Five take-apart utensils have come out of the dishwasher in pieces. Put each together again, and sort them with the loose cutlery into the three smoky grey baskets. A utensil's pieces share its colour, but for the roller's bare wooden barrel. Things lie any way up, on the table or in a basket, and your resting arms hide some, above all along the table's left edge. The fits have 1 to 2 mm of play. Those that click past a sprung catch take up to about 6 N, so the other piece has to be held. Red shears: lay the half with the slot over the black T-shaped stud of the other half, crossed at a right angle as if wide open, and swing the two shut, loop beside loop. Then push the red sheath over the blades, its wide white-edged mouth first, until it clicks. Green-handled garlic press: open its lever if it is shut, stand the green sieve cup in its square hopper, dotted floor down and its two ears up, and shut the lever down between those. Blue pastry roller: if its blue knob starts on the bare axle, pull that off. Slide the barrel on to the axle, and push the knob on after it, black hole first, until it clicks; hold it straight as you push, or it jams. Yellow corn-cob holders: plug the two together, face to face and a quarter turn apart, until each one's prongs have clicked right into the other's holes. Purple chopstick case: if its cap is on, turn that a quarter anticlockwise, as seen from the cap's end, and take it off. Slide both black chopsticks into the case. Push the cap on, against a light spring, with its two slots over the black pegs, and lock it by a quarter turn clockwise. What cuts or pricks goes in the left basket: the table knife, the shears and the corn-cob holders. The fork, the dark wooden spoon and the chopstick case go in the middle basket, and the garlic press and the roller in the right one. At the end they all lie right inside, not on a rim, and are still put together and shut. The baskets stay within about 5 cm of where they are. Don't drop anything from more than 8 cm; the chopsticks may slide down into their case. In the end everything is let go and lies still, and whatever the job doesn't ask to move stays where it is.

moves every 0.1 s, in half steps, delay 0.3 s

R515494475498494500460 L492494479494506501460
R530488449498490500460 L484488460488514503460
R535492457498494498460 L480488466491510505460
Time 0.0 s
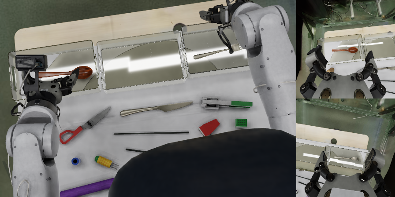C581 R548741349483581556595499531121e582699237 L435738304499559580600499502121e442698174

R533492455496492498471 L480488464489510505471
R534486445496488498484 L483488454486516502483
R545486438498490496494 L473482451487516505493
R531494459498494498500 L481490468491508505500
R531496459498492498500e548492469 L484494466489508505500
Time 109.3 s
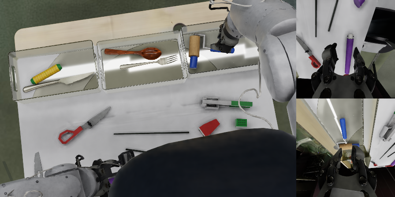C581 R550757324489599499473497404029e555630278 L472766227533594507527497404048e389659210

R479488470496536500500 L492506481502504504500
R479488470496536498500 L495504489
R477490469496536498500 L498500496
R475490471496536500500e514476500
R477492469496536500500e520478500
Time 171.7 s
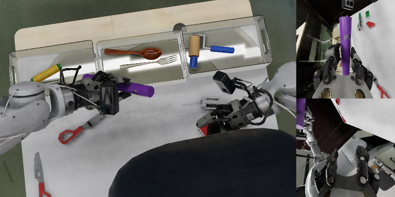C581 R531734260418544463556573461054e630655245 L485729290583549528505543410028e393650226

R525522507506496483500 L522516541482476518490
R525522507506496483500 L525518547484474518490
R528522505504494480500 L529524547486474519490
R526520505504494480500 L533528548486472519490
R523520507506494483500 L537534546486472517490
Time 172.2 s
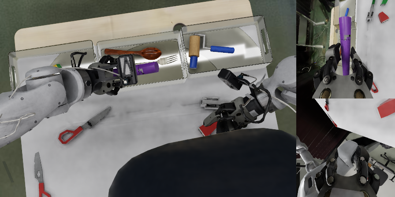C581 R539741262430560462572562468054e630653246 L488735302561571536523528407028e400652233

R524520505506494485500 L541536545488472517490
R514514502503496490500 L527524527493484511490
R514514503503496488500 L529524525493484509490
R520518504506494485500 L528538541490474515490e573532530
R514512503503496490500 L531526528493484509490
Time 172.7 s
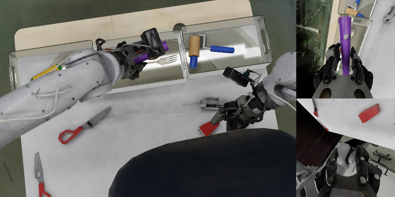C581 R545745263441571461581552473054e629652247 L495743312541582539540522411028e414658244

R514512502503496490500 L526534521495486508490
R520518502504496484500 L515554526493482511490
R516514502503496488500 L522544517493488507490
R516514502503494488500 L509550507498496504490
R522520504506494485500 L498564504
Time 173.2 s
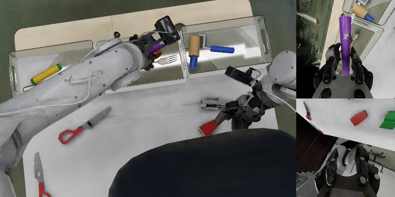C581 R549749264451578462587544478054e629651249 L501752319527588539551521417028e426663248

R514514503503496490500e498508500 L494550497
R514514502503496488500e498508500 L498548498
R520520502504496484500 L502560502
R524522503504494482500 L498560496
R526522503506492483500 L496542496e526526487
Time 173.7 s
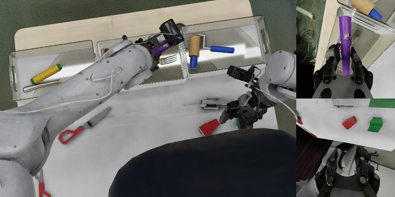C581 R554752265462584463592534483054e627652250 L502764321526588539553521418028e437669249

R526522505506492483500 L498518502502500500514e511516491
R524522505506494481500 L500506500500498498512
R523522507506494483500 L500500502500498500510
R522520504504494484500
R522518504504494484500 L500480502
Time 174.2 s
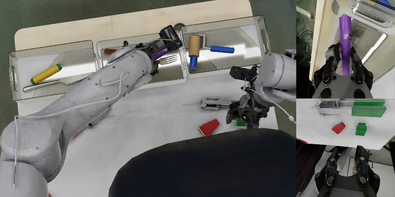C581 R561759267480592466598518490054e625652253 L502773320525589539553521418038e442673247

R518516504503494486500 L500464502
R514512502503496490500 L499460506
R510508501503498494500 L498468504
R506506501502498496500 L498474502
R504506500 L500478504
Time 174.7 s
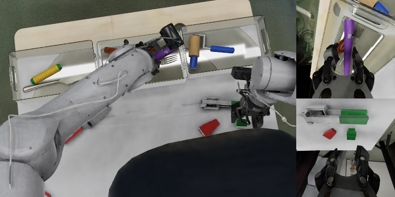C581 R565762268492594468600507494054e623653255 L502768320525589538553521418039e439671247

R504504500500498496500 L498480504
R506504499 L498482504
R504504498 L498484504
R504504498500500498500e495492510 L498484502
R504504500e493490511 L498486502
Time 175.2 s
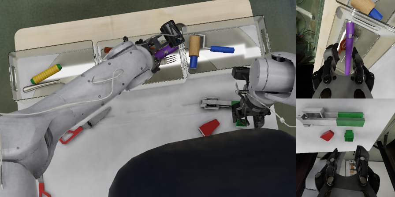C581 R566763268494595468600504495054e622653256 L502763320525589538553521418039e436670248

R504502502 L498490504
L498496504
L496498504
L498498502
L498498502
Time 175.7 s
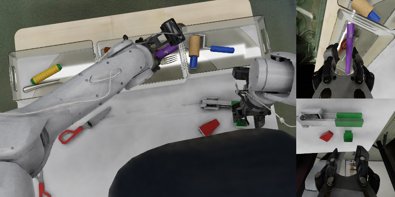C581 R567763268495595468600503495054e621652257 L503761320525589539553521418039e435669248

L498498502
L498498504
L496498504
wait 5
R502502500500498498500 L500494500
R504504500500498496500 L500488500
R504504500502498496500 L500486500
R504504500502498496500 L500486500
R504504498 L500486500
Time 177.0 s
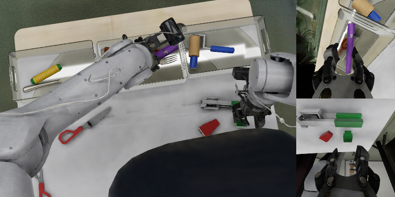C581 R567764268497595469600502496054e621652257 L502760320525589539553521418039e434668249

R504502498500500496500 L502488502
Re493494509 L500494502
Re495494508
hold
hold
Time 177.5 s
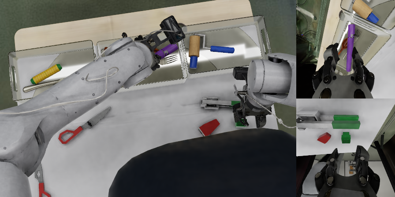C581 R568765268499595470600499496054e620652258 L502757320525589539553521418039e433667249

hold
R496520498
R494536495
R497534490
R497528492
R498524496
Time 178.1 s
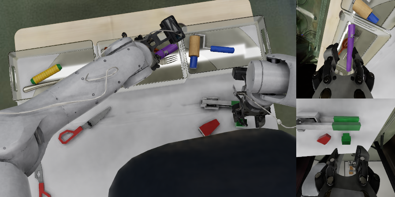C581 R568768269500596471600499496054e619653259 L502757320525589539553521418039e433667249

R498522496
R498518496
R498514496
R498514496
R498514496
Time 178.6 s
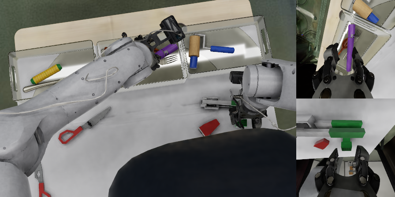C581 R568774267500595470600499497054e616656260 L502757320525589539553521418039e433667249

R498514496
R498512498e491500509
R500506498498500502460e493496507
R502502500500500500460
R502500502500500500460
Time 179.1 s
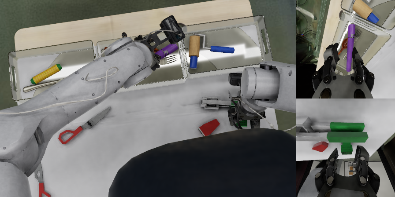C581 R567777267499595470600500496054e615658260 L502757320525589539553521418039e433667249

R502500500500500500467
R502500500500500500467
R502500500500500500467
hold
hold
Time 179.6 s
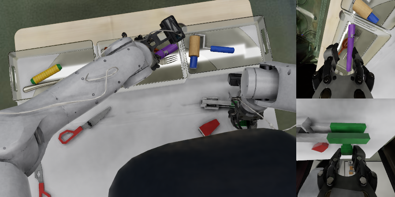C581 R567776267499595469600500497034e616656261 L502756320526588539553521418039e430667248

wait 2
R500470500 L493494487503506494500
R498440500 L485488474505510487500
R496446504 L480494476505508490500
R475456503501496510490 L481496470505510490500
R454456501498494518490 L484488464505512487500
R445456504498492520490 L474492465503510486500
R439466507499492524490 L478490463506512485500
R433472505499490526490 L476488459508514485500
